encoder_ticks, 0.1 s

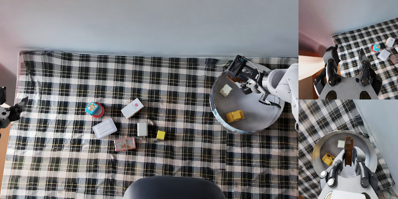R joints -6 -43 -6 -62 -21 -41 34, 550 -261 99, 25 44 -86, 88 -48 1, 21. L joints 121 -39 -125 -109 31 -21 -31, 409 467 217, 82 -21 -53, -26 -97 -1, 60. Camera 187 30 1256, 23 2 -97, 8 -100 0
1979,1554,1983,1340,1811,1585,2434,21,3421,1600,622,808,2396,1807,1695,60

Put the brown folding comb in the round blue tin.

1909,1509,2009,1456,1728,1543,2351,0,3421,1600,622,808,2396,1807,1695,60
